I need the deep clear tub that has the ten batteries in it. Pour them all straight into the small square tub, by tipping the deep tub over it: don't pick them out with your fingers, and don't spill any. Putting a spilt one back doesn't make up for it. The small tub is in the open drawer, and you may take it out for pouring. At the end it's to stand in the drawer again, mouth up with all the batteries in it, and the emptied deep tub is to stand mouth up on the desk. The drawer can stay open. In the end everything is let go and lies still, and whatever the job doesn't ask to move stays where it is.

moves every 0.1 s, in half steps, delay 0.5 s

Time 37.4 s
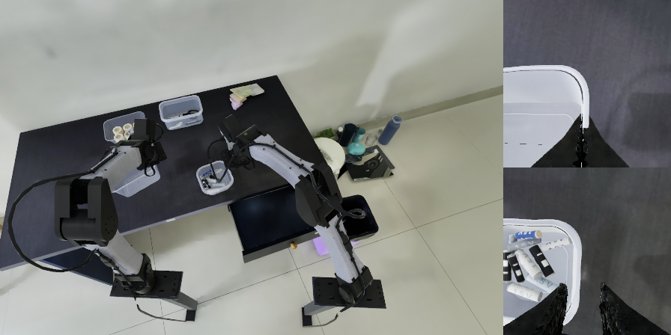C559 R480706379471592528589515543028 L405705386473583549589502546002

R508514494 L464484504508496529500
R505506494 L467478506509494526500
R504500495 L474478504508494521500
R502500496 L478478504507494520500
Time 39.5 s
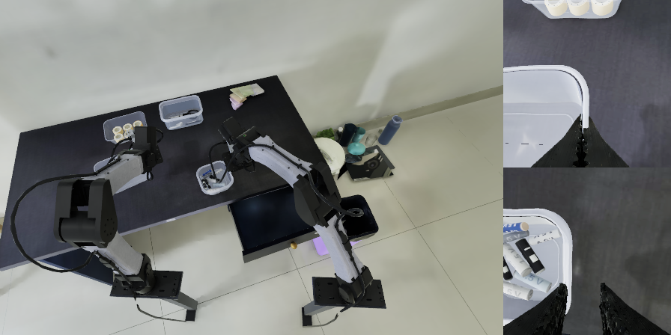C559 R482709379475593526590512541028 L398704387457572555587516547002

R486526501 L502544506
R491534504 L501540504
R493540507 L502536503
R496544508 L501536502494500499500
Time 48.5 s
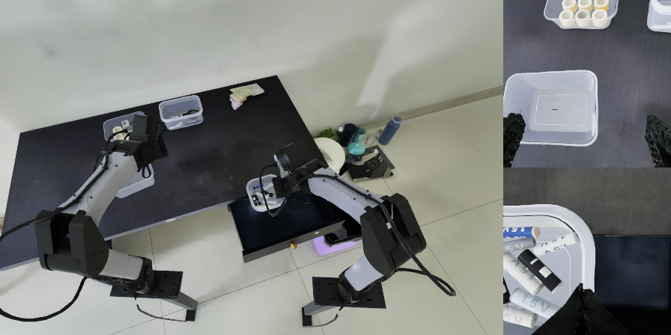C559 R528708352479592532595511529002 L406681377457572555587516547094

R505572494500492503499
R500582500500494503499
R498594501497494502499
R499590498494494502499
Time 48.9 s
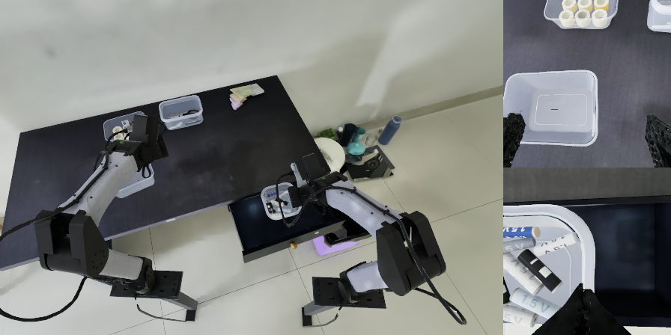C559 R538714347481593531596511526002 L406681377457572555587516547094

R499592496496494501499
R499592498
R500584497
R500590493497496502499
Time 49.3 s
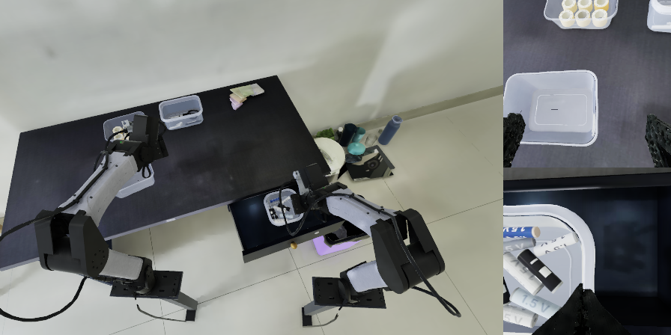C559 R538724346480592533595511528002 L406681377457572555587516547094

R499594496
R499578496
R502568489495496504499
R501556492
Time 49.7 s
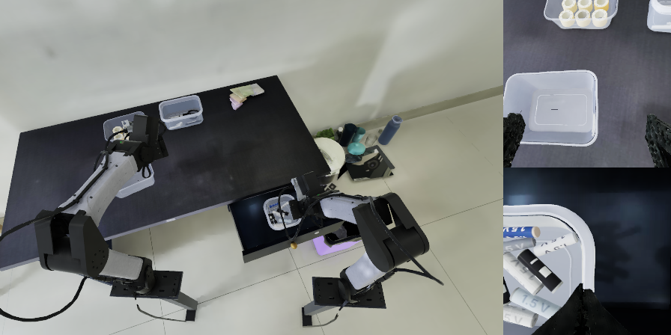C559 R538736346480593532595511528002 L406681377457572555587516547094

R500552490497496502499
R506554481493496500499
R508546477490496500499
R508542477490496500499
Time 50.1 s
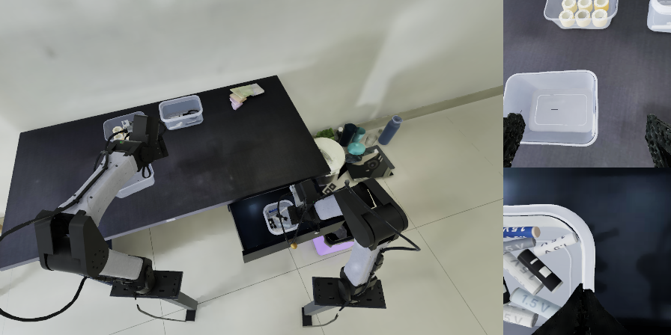C559 R538746347480592532595511529002 L406681377457572555587516547094

R508538474490496500499
R508536474489496498499
R509534471489496498523
R511534470489496498523
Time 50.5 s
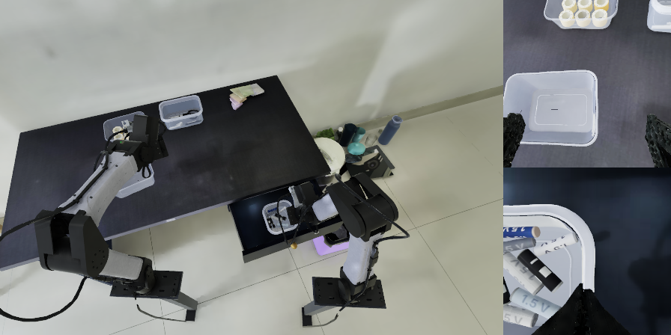C559 R537750349478591535595512529002 L406681377457572555587516547094

R512534469488498497516
R515538462485498496500
R517536463484498495500
R513524471488498497500
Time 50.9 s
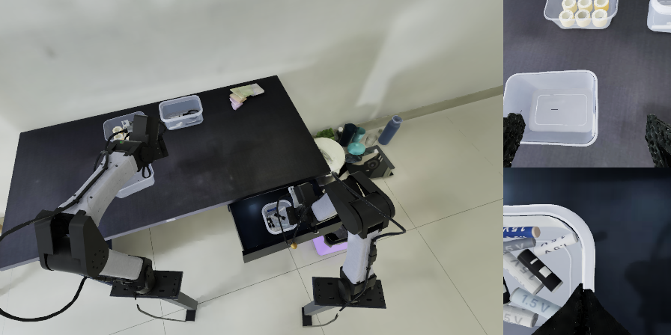C559 R537751349478591536595512529008 L406681377457572555587516547094

R508498487493498497500
R505480489
R503450490
R502418496
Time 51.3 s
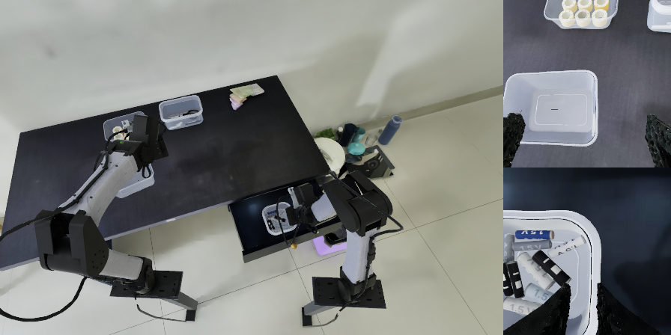C559 R538754347477592533595513529023 L406681377457572555587516547094

R500384500500500500508
R502372499499500498508
R502364496495500496536
R505360489492500496532
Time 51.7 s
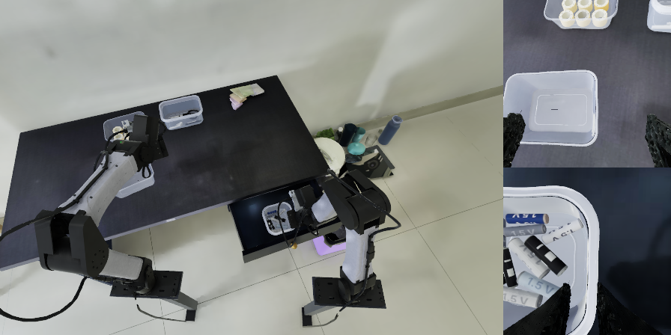C559 R538754345478593530595513530023 L406681377457572555587516547094

R509384481489500495540
R511410475488500494532
R513450473488500494519
R512472476490500493500
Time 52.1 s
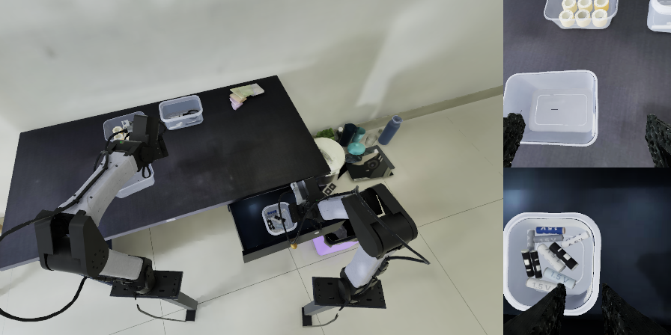C559 R537735348476591534594514531047 L406681377457572555587516547094

R508478487495500496500
R503474498
R501470504
R500470507
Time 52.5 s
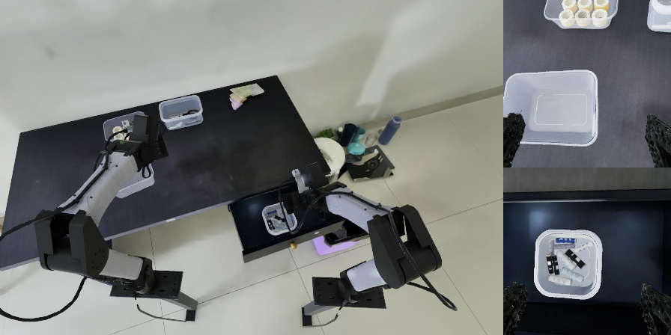C559 R537721347477592531594514530093 L406682377457572555587516547094

R500474507
R501482504
R503494500
hold
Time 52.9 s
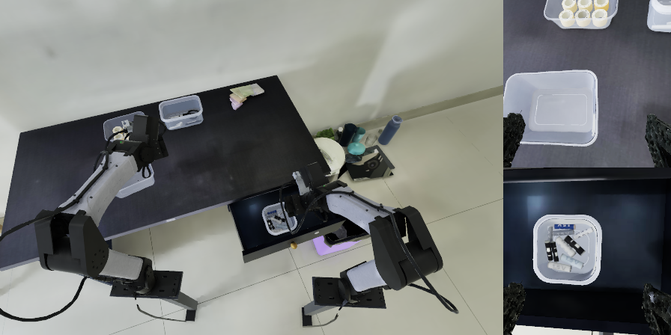C559 R538721345478593528594513530093 L406682377457572555587516547094

hold
hold
hold
hold
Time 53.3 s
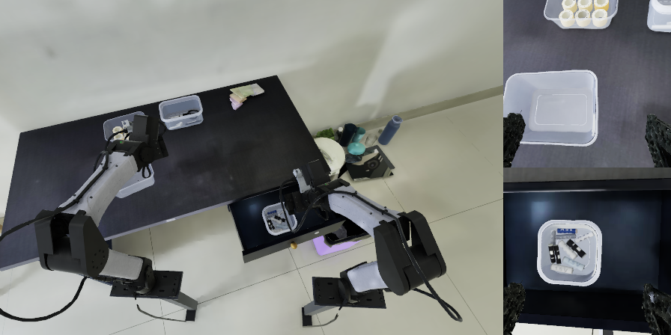C559 R538718346477593530594513530093 L406682377457572555587516547094

hold
hold
hold
hold
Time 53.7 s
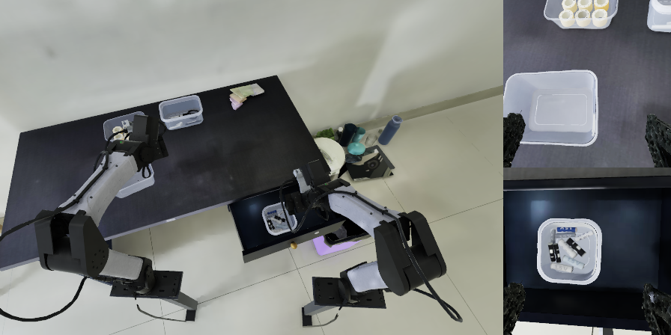C559 R538718345477593530594513530093 L406682377457572555587516547094

hold
hold
hold
hold
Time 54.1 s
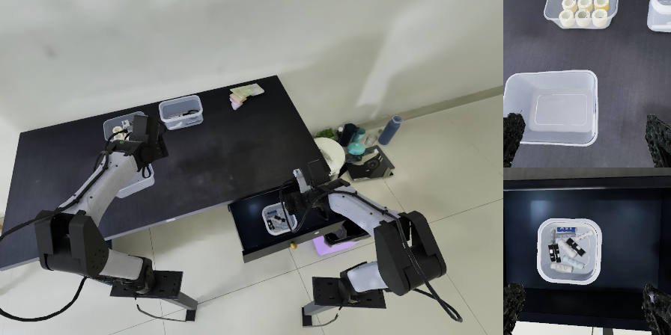C559 R538718345477593530594513530093 L406682377457572555587516547094

hold
hold
hold
hold
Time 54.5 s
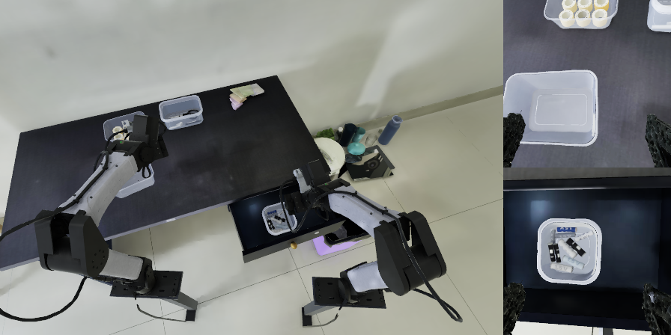C559 R538718345477593530594513530093 L406682377457572555587516547094

done
